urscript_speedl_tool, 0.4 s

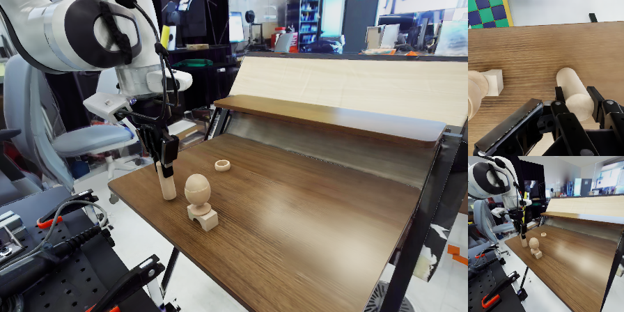R -173 254 486, 0 100 0, -68 0 73, 30. Camera 334, -3 43 90, 100 7 0

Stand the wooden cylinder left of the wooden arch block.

speedl(in_tool([-0.001, -0.001, 0.001, 0.00, 0.00, 0.00]), a=5)
rq_move(254)
